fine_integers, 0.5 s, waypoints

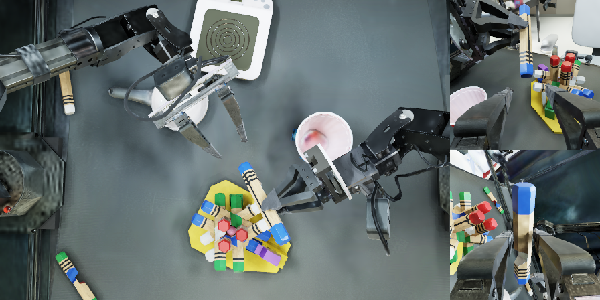R -33 -38 232, -52 84 -15, 31 34 89, 22. L 61 26 198, -83 -54 -16, -53 84 -10, 37. Camera 7 -5 863, 7 6 -100, 0 -100 -6
-3347,-3820,23189,960,-19894,-15030,2155,6137,2602,19843,4184,-17025,5006,3708

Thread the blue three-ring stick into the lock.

-3101,-3387,23887,876,-19691,-15132,0,5758,2541,21314,3894,-16912,5272,3842
